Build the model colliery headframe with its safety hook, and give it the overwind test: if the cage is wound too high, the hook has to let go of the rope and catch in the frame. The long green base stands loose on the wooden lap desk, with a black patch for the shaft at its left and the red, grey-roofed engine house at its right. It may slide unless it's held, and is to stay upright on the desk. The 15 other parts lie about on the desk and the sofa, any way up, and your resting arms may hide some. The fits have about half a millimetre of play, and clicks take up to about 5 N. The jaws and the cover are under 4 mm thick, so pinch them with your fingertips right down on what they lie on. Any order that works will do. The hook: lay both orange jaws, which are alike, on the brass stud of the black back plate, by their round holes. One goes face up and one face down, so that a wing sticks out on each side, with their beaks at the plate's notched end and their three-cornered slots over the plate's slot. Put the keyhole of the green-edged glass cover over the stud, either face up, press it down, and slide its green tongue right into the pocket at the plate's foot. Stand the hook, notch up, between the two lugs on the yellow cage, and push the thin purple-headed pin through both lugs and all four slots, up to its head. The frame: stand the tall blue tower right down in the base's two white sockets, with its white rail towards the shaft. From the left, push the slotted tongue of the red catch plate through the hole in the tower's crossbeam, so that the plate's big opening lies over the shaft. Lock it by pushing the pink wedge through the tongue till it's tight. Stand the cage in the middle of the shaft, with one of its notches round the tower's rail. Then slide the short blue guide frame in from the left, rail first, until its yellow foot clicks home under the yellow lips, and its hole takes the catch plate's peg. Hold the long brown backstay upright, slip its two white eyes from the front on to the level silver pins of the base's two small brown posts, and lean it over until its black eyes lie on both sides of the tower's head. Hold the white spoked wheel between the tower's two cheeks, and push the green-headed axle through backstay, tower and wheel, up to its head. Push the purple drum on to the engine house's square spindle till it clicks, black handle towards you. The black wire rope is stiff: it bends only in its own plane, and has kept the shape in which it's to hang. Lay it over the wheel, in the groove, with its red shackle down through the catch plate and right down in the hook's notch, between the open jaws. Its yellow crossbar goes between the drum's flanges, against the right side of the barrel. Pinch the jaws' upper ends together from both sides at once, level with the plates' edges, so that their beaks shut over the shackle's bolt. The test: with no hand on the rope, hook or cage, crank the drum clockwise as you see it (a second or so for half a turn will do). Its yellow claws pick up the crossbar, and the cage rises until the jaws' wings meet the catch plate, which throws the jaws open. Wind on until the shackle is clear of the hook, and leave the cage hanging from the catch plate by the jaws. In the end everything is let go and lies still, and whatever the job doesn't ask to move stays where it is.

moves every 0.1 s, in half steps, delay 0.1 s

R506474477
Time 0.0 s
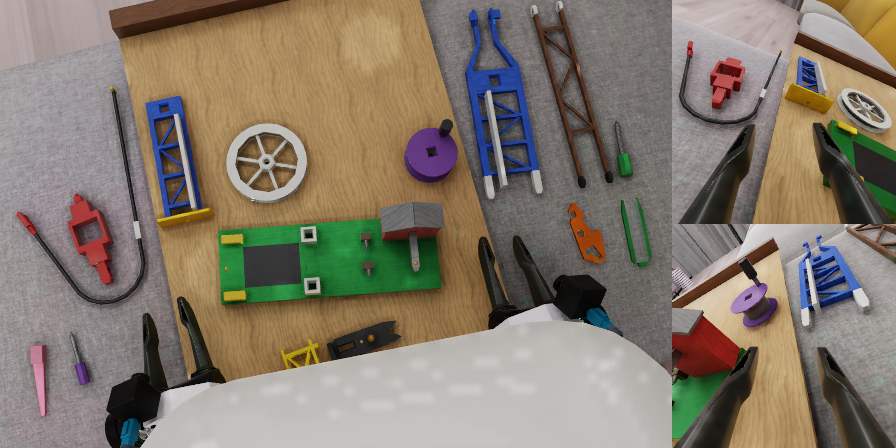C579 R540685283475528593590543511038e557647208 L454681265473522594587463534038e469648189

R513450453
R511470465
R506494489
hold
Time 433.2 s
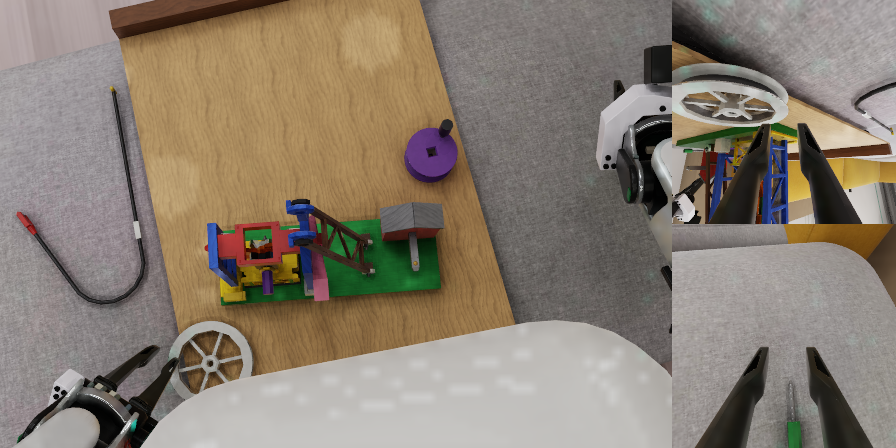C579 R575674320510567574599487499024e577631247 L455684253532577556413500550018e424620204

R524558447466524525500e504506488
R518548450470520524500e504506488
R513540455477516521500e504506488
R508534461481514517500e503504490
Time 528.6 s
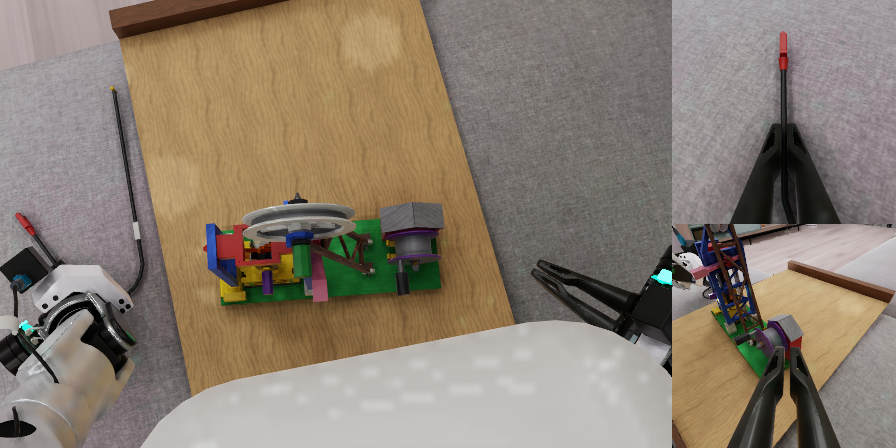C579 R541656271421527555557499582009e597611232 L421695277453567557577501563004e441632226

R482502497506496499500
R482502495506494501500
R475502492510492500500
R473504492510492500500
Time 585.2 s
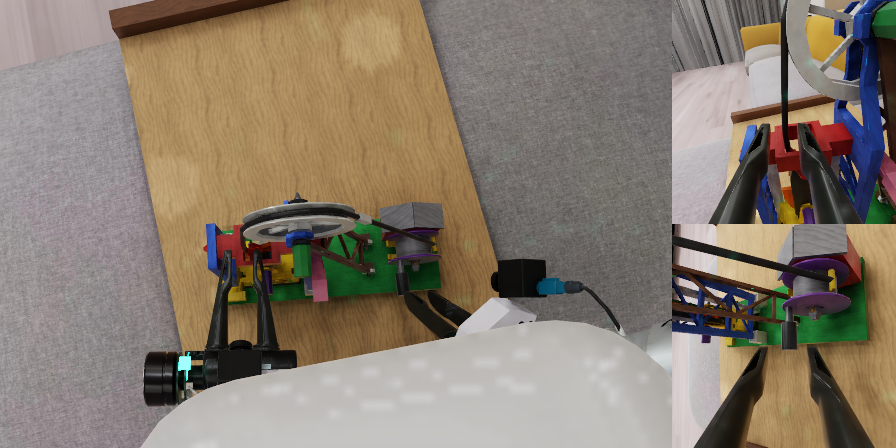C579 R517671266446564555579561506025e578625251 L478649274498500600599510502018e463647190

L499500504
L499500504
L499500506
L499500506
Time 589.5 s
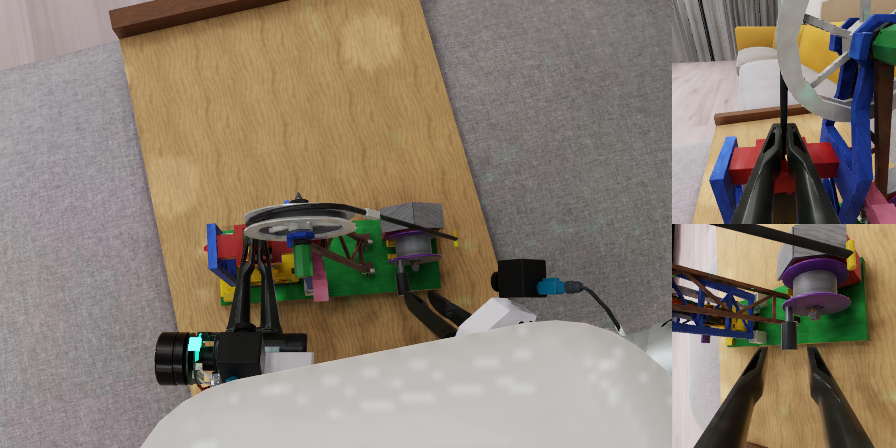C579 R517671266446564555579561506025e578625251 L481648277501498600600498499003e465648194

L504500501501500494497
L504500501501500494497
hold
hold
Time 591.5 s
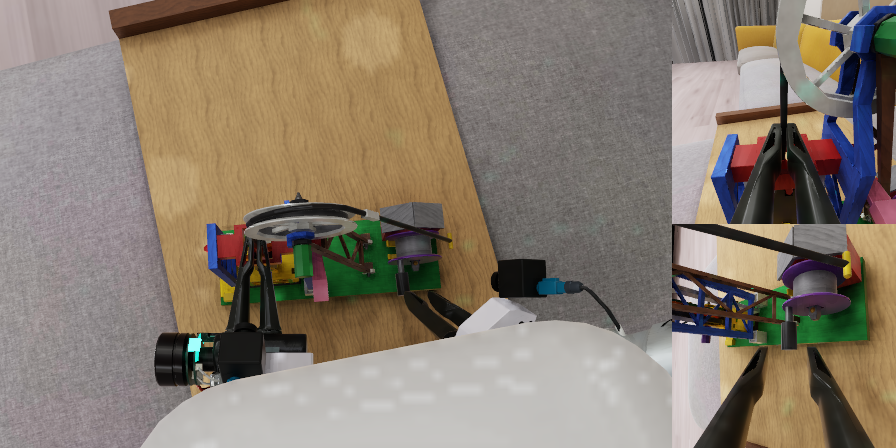C579 R517671266446564555579561506025e578625251 L480649277500498600600500500003e464648194

R500494502506494501492
R500490502512490504492
R499482506519482507495 L500500500500500502497
R499476508525478510500
R500476510527476510500 L500500500499500504497
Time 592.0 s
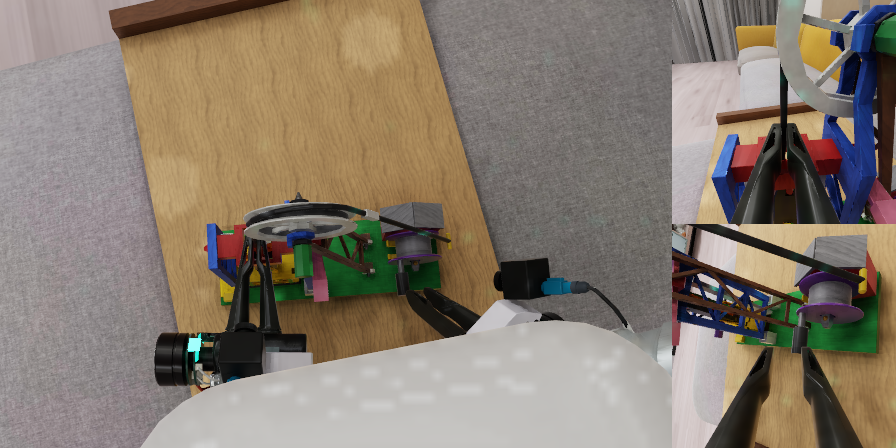C579 R517668267438556556575563521018e580623251 L480649277500498600600501500003e464648194

R499476508525476508500
R499476508527476508500 L498500500
R499476508527476510500 L498500502
R500476510527476510500
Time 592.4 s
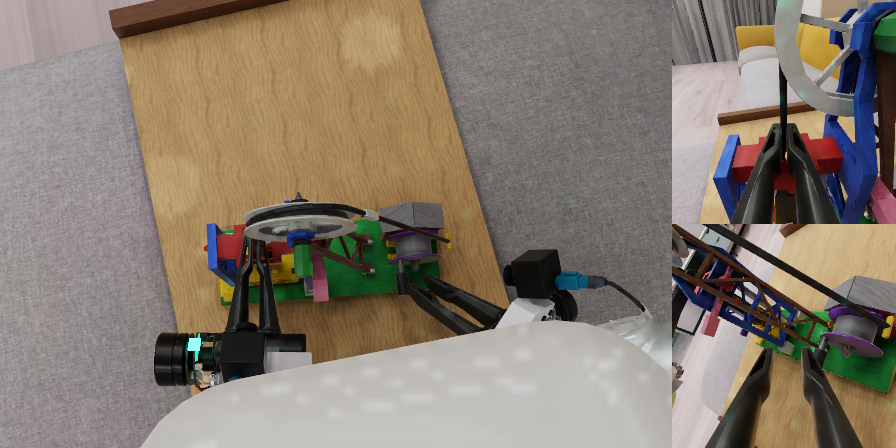C579 R516662269425540552564562546018e582620251 L480649277500499600600503500003e463648194

R500476510527476508500
R501476508527478508500
R499476508527478510500
R499476508527476510500
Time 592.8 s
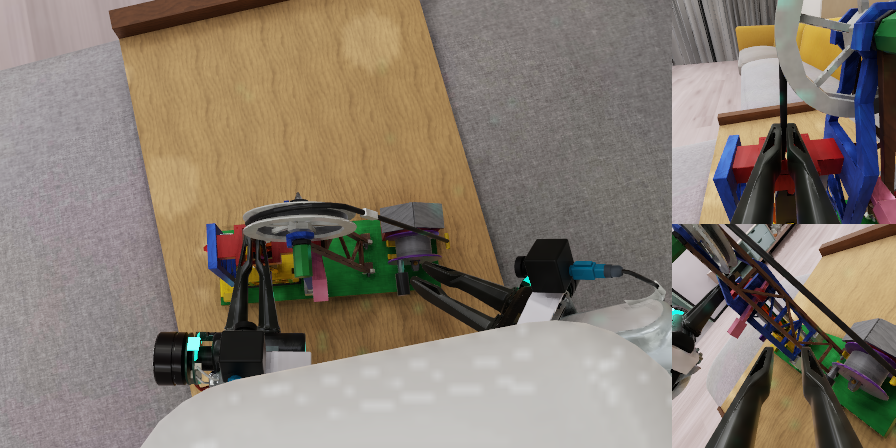C579 R516657270414524544550554568018e583617252 L480649277500499600600503500003e463648194

R499474508527476508500
R501476508527478508500
R501478508525478510500
R499486506515486506500
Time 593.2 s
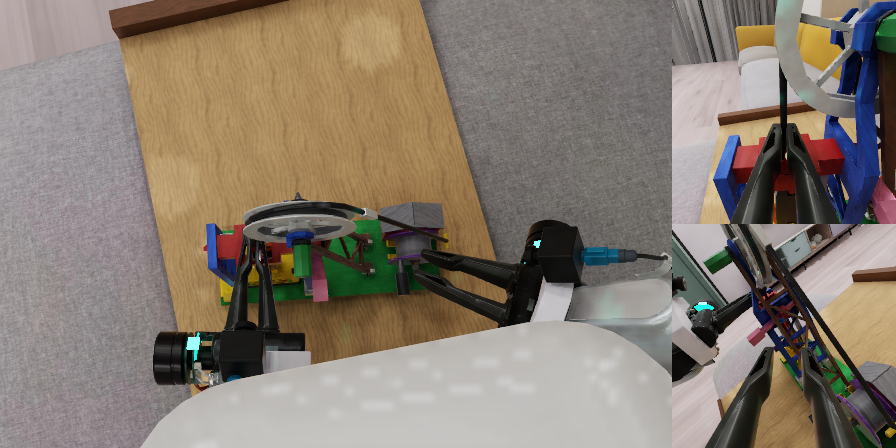C579 R515652271406510532533542584018e583615253 L480649278500499600600503500003e463648194

R499488506516486504500
R499484508521482507500
R499486508517486507500
R497490508515486506500
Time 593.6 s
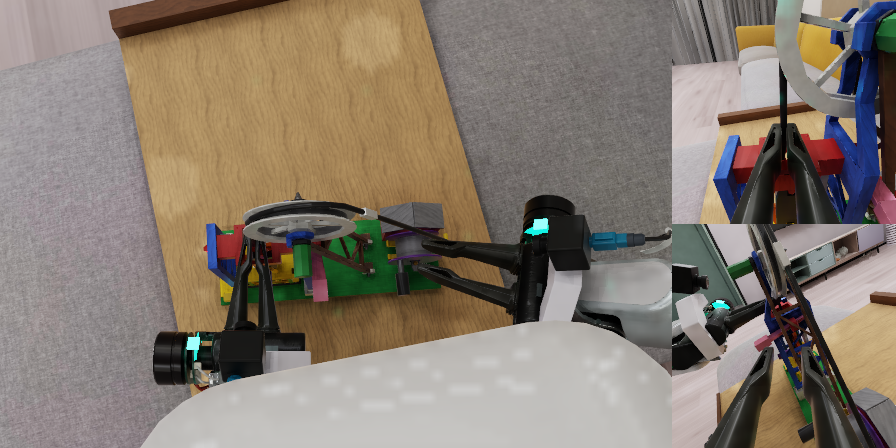C579 R515649273402502521521532592018e582614254 L480649278500499600600503500003e463648194

R497492510517486507500
R496492512517486507500
R497492508512490504500
R499494508510492503500
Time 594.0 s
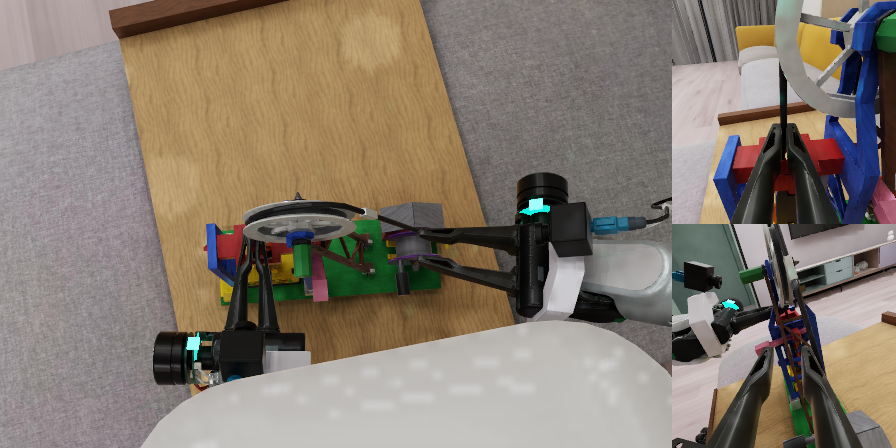C579 R515648274401496512510523597018e579615256 L480649278500499600600503500003e463648194

R499496508510490503500
R497496508510490503500
R497496508510492503500
R499496508510494503500
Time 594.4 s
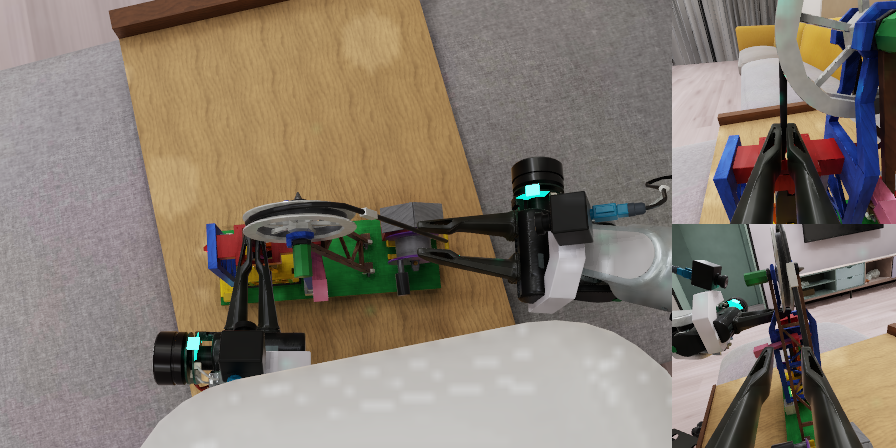C579 R515647276400493505504516599018e578615257 L480649278500499600600503500003e463648194

R499496506508494503500
R497498504506494503500
R497498504506496503500
R499498504506496503500
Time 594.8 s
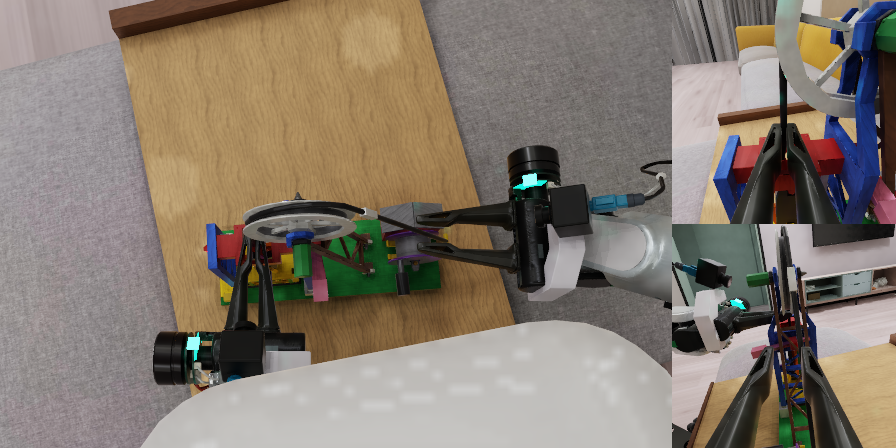C579 R515647277400491501499511599018e576616258 L480649278500499600600503500003e463648194

R499498504504494503500
R499498506504494503500
R497498506506494501500
R497498504506496501500
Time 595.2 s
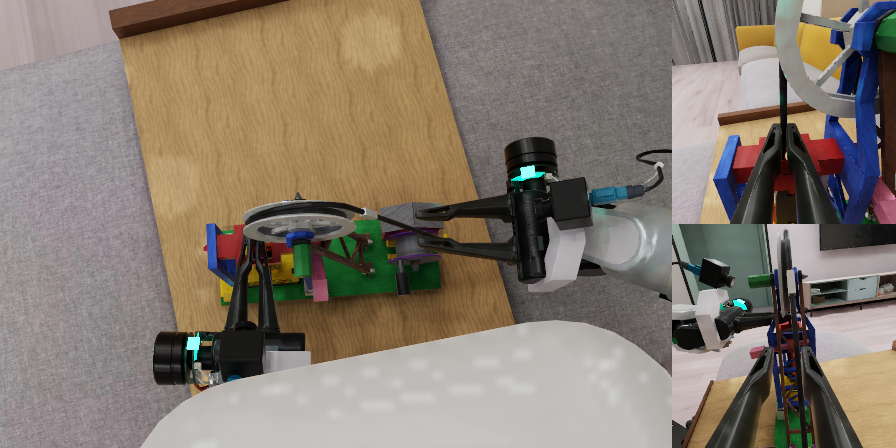C579 R515646278401489496496508600018e574617258 L480649278500499600600503500003e463648194

R499498504506496503500
R499498506506494503500
R497498504506494503500
R497498504506496503500
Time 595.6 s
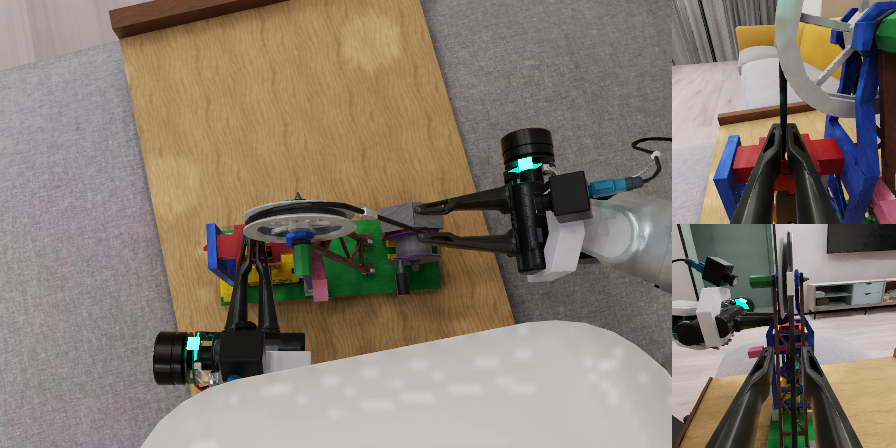C579 R514646279401488492492504600018e573617259 L480649278500499600600503500003e463648194

hold
hold
hold
hold
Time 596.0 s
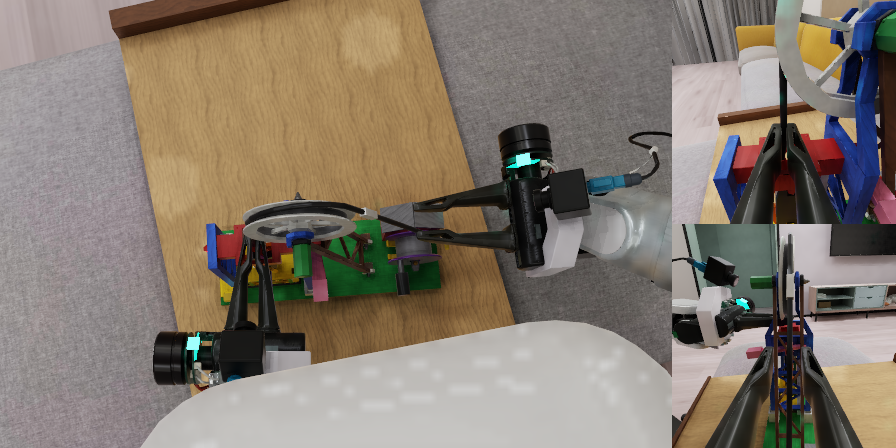C579 R514646279401487491491502600018e572618259 L480649278500499600600503500003e463648194

hold
L500500498
L500500498502500502497
hold
L500500500502502500497
L500498498504502501497
L500498498504502501497
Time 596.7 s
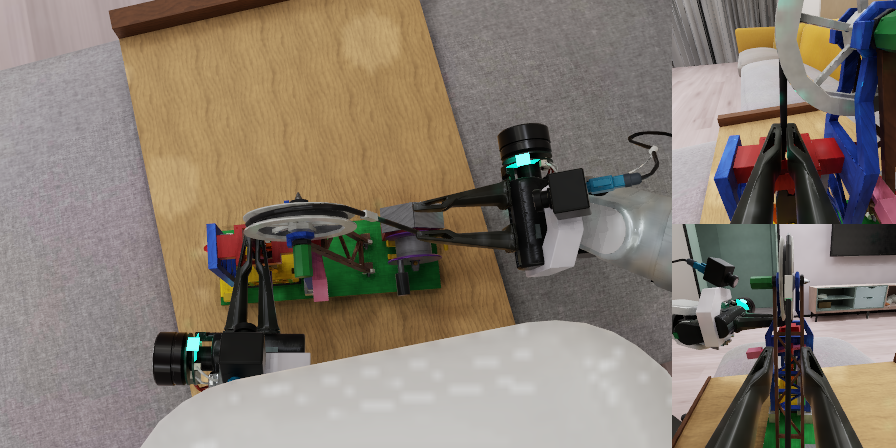C579 R514646279401487491491502600018e572618259 L480649277501497600600503499003e463648194

L500500500
hold
hold
hold
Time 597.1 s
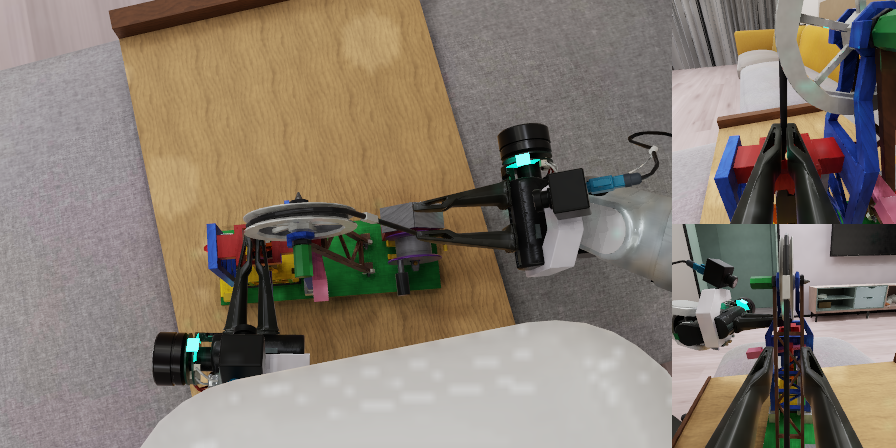C579 R514646279401487491491502600018e572618259 L480649277502496600600503499003e463648194

L502500500
hold
L502500500501500496497
L504500501501500494497
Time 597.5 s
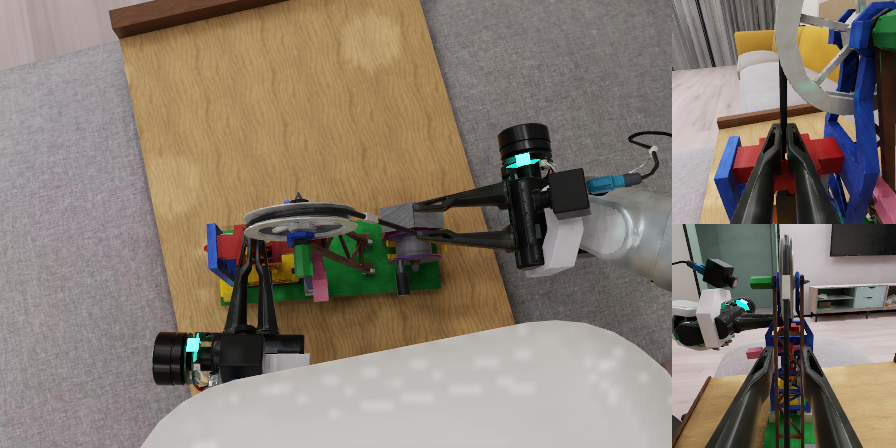C579 R514646279401487491491502600018e572618259 L480649277502496600600503498003e463648194

L504500501501500494497
L504500501501502494497
L502500498501502494497
L502500498499500494497
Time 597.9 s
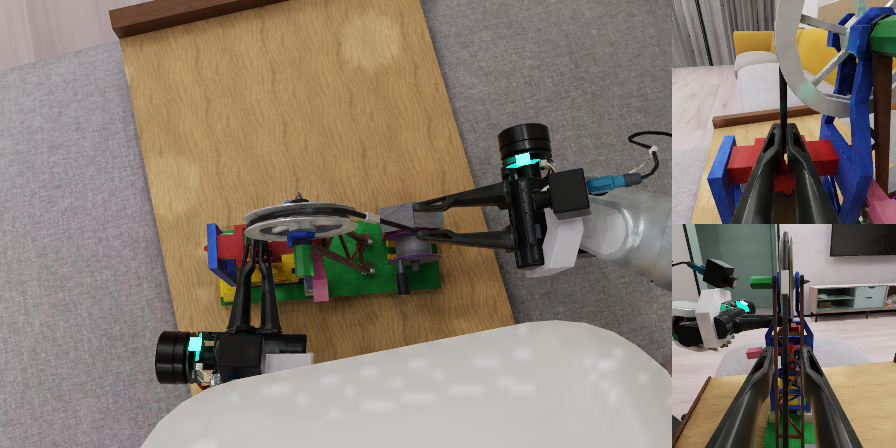C579 R514646279401487491491502600018e572618259 L481649277502495600600499498003e464648194

hold
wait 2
L500498500
hold
L500496500
